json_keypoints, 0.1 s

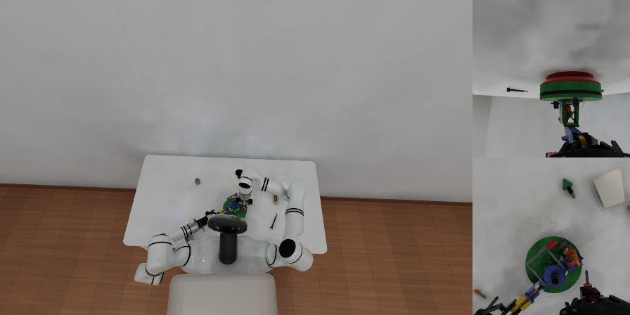R 306 -72 188, 0 1 -100, -7 -100 -1, 10. L 269 64 120, 52 -82 -24, 84 54 -2, 10. Camera -149 -22 1473, 50 0 -86, 1 -100 1
{"right": {"points": [306.1, -72.9, 308.1, 307.1, -57.2, 188.2, 305.0, -87.1, 188.0]}, "left": {"points": [206.8, 162.4, 148.3, 281.3, 71.6, 119.7, 256.3, 55.8, 120.2]}}

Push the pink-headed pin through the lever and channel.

{"right": {"points": [284.8, -58.1, 307.8, 283.8, -47.2, 187.9, 285.5, -67.2, 187.8]}, "left": {"points": [206.8, 162.5, 148.1, 277.3, 69.1, 119.7, 260.4, 58.4, 120.0]}}
